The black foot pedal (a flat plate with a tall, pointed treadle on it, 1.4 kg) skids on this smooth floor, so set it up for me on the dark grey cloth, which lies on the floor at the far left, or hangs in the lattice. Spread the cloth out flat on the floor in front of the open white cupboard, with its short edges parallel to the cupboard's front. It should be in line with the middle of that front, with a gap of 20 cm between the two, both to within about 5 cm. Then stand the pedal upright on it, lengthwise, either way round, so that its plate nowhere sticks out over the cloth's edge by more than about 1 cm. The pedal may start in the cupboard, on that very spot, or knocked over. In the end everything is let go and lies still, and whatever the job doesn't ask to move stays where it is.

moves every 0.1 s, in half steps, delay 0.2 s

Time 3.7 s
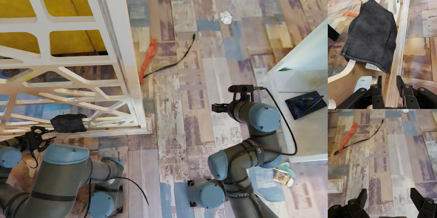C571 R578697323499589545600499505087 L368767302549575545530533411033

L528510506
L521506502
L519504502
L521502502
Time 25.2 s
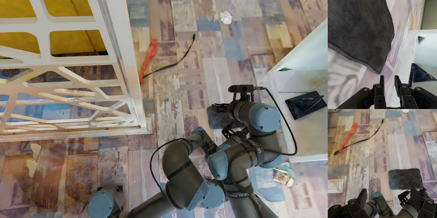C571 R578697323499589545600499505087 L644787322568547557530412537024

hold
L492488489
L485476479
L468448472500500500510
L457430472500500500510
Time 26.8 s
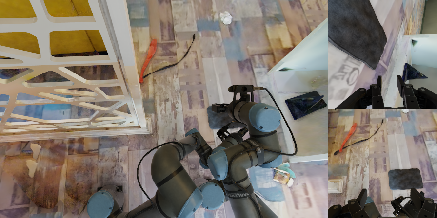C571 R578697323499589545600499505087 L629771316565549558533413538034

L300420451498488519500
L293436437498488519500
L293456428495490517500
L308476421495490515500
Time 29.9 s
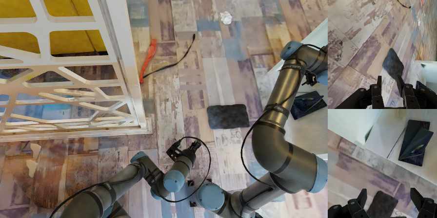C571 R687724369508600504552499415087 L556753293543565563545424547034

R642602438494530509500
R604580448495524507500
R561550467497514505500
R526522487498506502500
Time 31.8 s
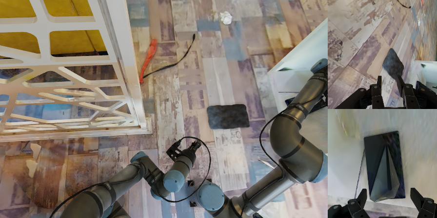C571 R732755355501600497528497404087 L556753293543565563545424547034

R517524505500500500478
R515520505500500500493
R513518505
R511516506
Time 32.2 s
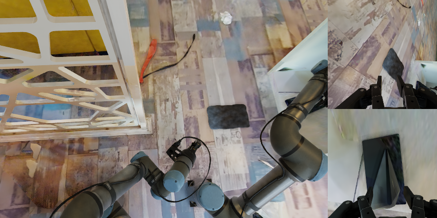C571 R735759356500600497528497404065 L556753293543565563545424547034

R507510503
R502504502500500500481
R500500500500500500481
R500498500500500500481
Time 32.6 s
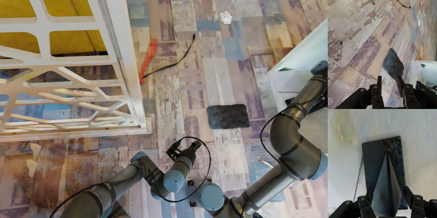C571 R737761357500600497528497404065 L556753293543565563545424547034

hold
hold
hold
hold
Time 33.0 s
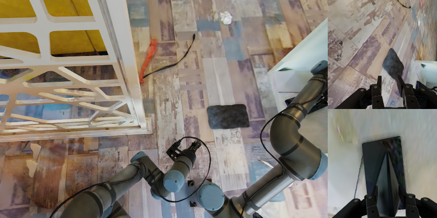C571 R737761357500600497528497404046 L556753293543565563545424547034

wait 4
R500500500500500500481
R500500500500500500481
R500500500500500500460
R500500500500500500463
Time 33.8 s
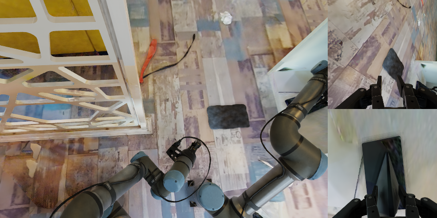C571 R737761357500600497528497404041 L556753293543565563545424547034

R500498500500500500463
R500498500500500500463
R500496500
R500496500
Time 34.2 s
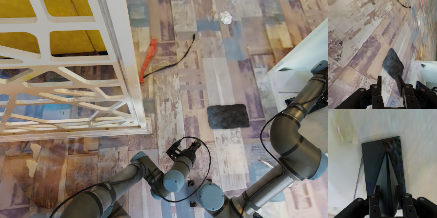C571 R737761357500600497528497404037 L556753293543565563545424547034

R500494500
R500492500
R500490500
R502488502
R502484502
R502484502
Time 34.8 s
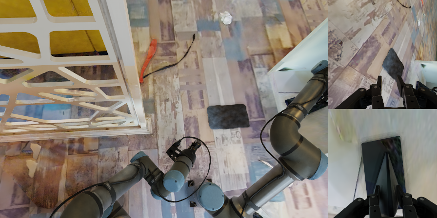C571 R736761357500600496528497404037 L556753293543565563545424547034

R500482500
R500480502
R500478500
R500476502
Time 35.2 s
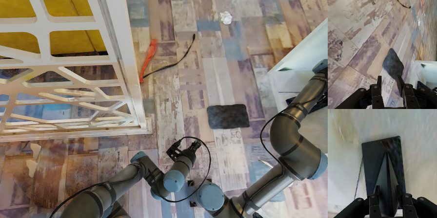C571 R736759357500600496528497404037 L556753293543565563545424547034

R498478500
R496476501
R496484501
R498486500
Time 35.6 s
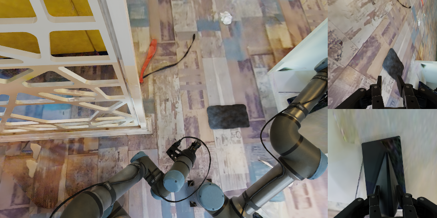C571 R736756357500600496528497404037 L556753293543565563545424547034

R500488502
R500488502
R500488502
R500490502
R500490502
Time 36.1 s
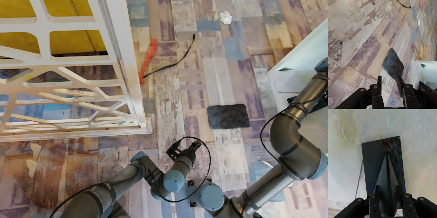C571 R736755356500600496528496404037 L556753293543565563545424547034

R500494500
R500496500
hold
hold
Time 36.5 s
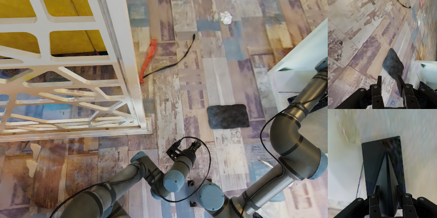C571 R736754357500600497528497404037 L556753293543565563545424547034

hold
hold
R487502499
R477504497
R466502495500502500490
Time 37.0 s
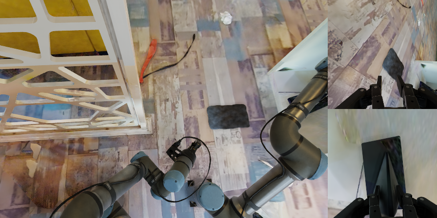C571 R736754357501600497528497404037 L556753293543565563545424547034

R469496496
R477496497
R479496498500502500490
R475496497
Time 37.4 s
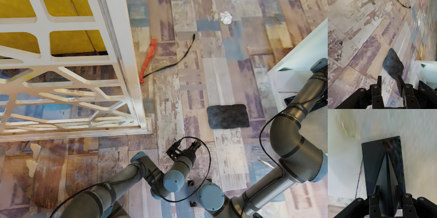C571 R730755356500600496527496404037 L556753293543565563545424547034

R466498495500504500490
R466498495
R469498496
R469496496500502500490
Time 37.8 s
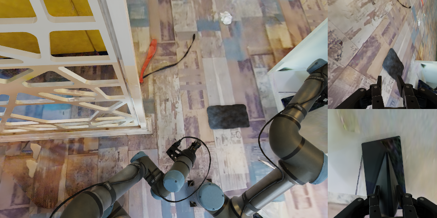C571 R726755355500600496525496403037 L556753293543565563545424547034

R467498497
R477498497
R477498497502502500490
R475496497
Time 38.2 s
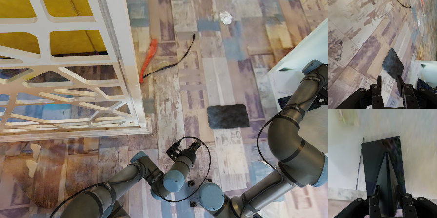C571 R720755354500600496524496403037 L556753293543565563545424547034

R466498495500504500490
R467498497
R468500494500504500490
R467498497
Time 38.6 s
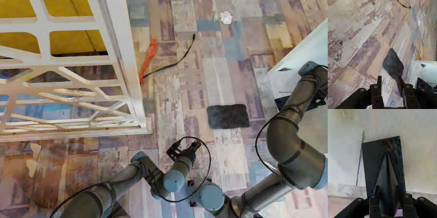C571 R715755354500600496523496403037 L556753293543565563545424547034

R467498497502504500490
R475498497
R477498497
R475498497500502500490
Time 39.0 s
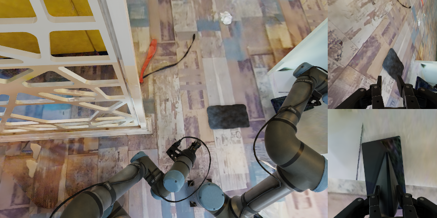C571 R709755353500600496521496402037 L556753293543565563545424547034

R467500497
R468498494500504500490
R468498494
R468498494
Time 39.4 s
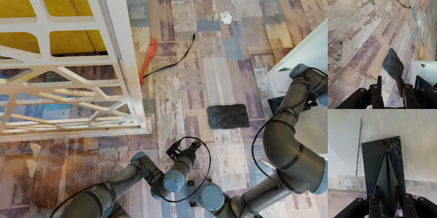C571 R704755352500600496519496402037 L556753293543565563545424547034

R467500497500502500490
R475500497
R475500497500504500490
R475498497
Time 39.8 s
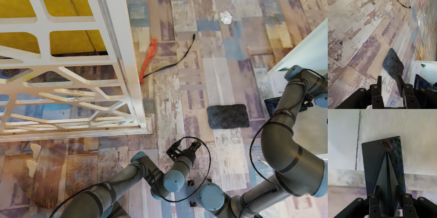C571 R698755351500600496518496402037 L556753293543565563545424547034

R467498497502504502490
R467498497
R466500495
R468500494500502500490
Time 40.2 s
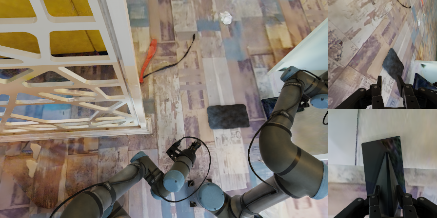C571 R693755350499600496516496401037 L556753293543565563545424547034

R468500494
R477500497
R477500497500502500490
R475500497
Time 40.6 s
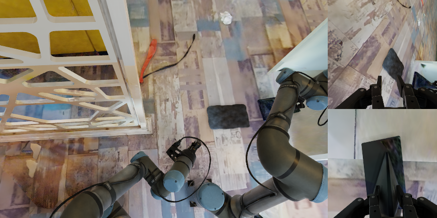C571 R688756349499600496514496401037 L556753293543565563545424547034

R467500497500504500490
R467498497
R466500495500504500490
R466500495
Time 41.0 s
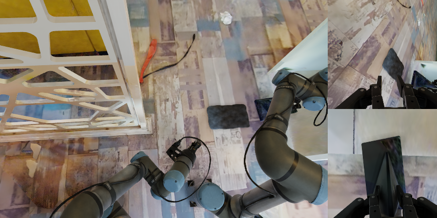C571 R683756349499600496513496401037 L556753293543565563545424547034

R467500497500504500490
R477498497
R477500497
R474500495502502500490
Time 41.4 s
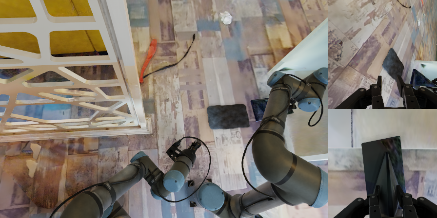C571 R677756348499600496511496401037 L556753293543565563545424547034

R466500495
R467500497500504500490
R467500497
R467502497500504502490
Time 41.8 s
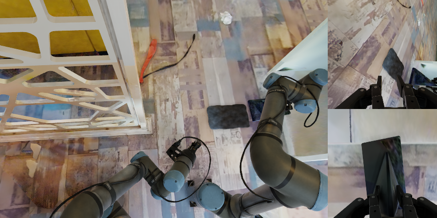C571 R672756347499600496509496401037 L556753293543565563545424547034

R466500493
R475500497
R477502497
R475506497500502500490
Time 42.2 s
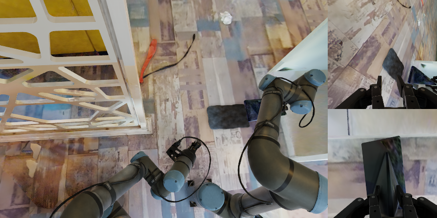C571 R666756346498600496508496400037 L556753293543565563545424547034

R468508494
R466506495500504500490
R468506494
R469506496
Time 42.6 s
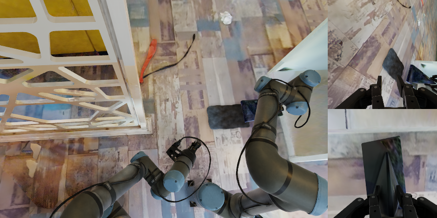C571 R661757346498600496507496400037 L556753293543565563545424547034

R473506495
R471506496500502500490
R468508494
R467508497
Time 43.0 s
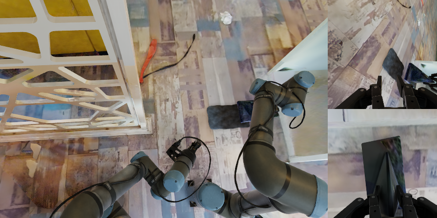C571 R656758345498600496506496400037 L556753293543565563545424547034

R469508496502502500490
R469506496
R468506494500504500490
R473506495
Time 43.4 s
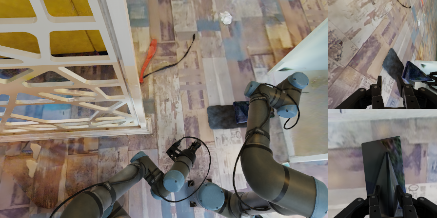C571 R650760344498600496504496400037 L556753293543565563545424547034

R473506495
R470508494
R466508495500502500490
R468508494
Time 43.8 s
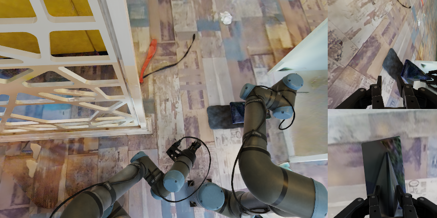C571 R645761343498600496503496400037 L556753293543565563545424547034

R469506496502504500490
R468506494
R471506496
R471506496
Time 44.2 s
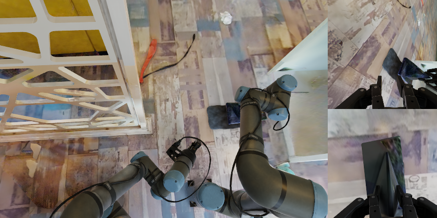C571 R639762342498600496501496400037 L556753293543565563545424547034

R471508496500502500490
R466508495
R468508494
R469506496500502500490
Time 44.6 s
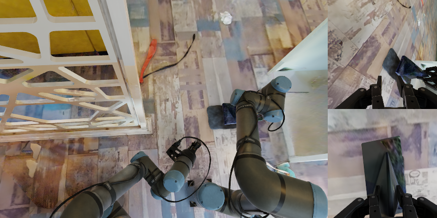C571 R634763341499600497500497400037 L556753293543565563545424547034

R471508496
R473506495
R481504496
R483504497500502502490
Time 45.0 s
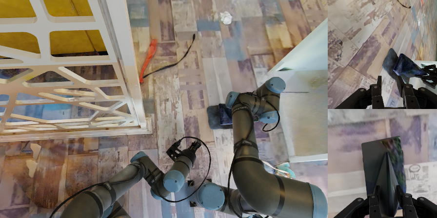C571 R628765341499600496499496400037 L556753293543565563545424547034

R484504499
R481506498
R483504497
R485504495500502500490
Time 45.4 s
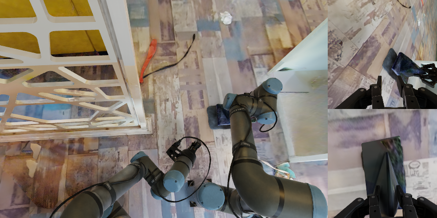C571 R625765340498600496498496400037 L556753293543565563545424547034

R485504497
R485504499
R487504499
R489502498
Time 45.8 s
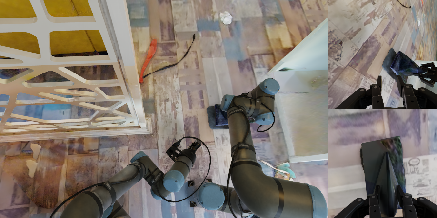C571 R622766340498600496497496400037 L556753293543565563545424547034

R491502498
R492502500
R491502498
R492502500
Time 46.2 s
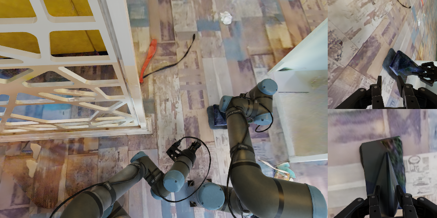C571 R620766339498600496497496400037 L556753293543565563545424547034

R493502497
R494502499500502500490
R493502497
R494502499
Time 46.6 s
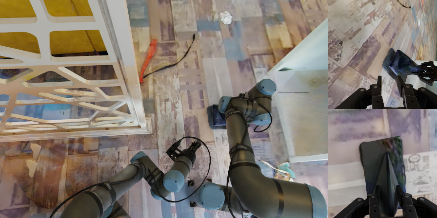C571 R619767339498600496497496400037 L556753293543565563545424547034

R496502499
R496502499
R494502499
R494502499
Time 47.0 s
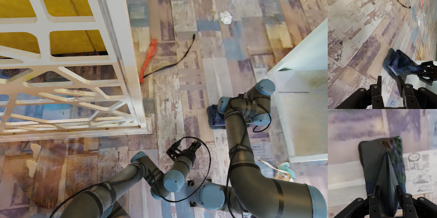C571 R618767339498600496496496400037 L556753293543565563545424547034

R494502499
R496502499
R496502499
hold
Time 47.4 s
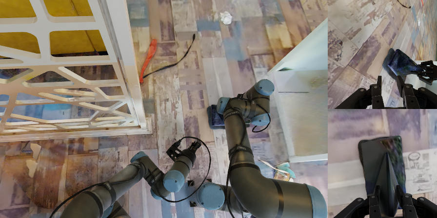C571 R617767339498600496496496400037 L556753293543565563545424547034

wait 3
R501508496
R503518493
R503520493
R502520498
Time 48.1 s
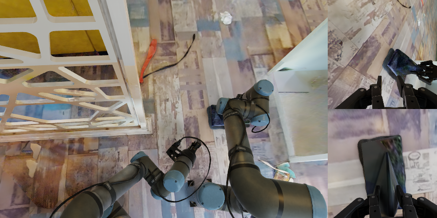C571 R617768338498600496496496400037 L556753293543565563545424547034

R500514500
R500514500
R500510500
R500510498
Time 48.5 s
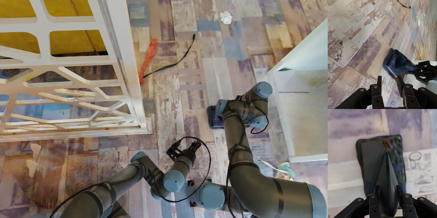C571 R617771338498600497496497400037 L556753293543565563545424547034

R500506498500500500533
R500504498500500500533
R500504498500500500533
R500504498498500500526
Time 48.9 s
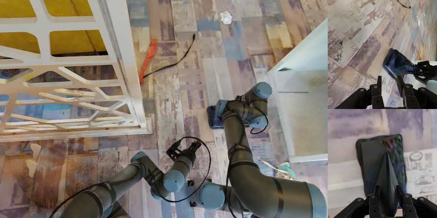C571 R617771338498600497496497400041 L556753293543565563545424547034

R500504498498500500513
hold
hold
hold
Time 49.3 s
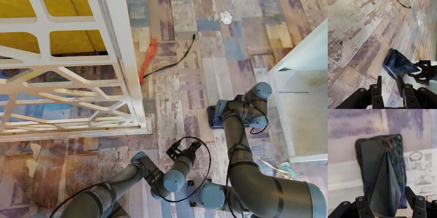C571 R617772338498600496496496400070 L556753293543565563545424547034

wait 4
R500470500500500500518
R500440500500500500518
R500398500500500500517
R500380500502500500505
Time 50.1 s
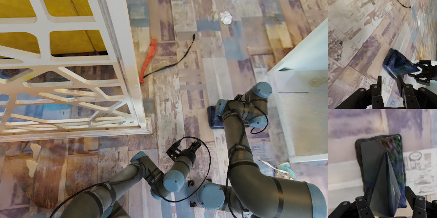C571 R617769338498600496496496400076 L556753293543565563545424547034

R500372502
R500378500
R500426500
R500468498
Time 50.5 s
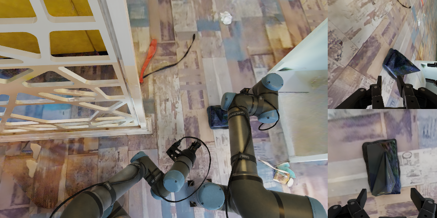C571 R617749338498600497496497400088 L556753293543565563545424547034

R500500498
hold
R500498500
hold
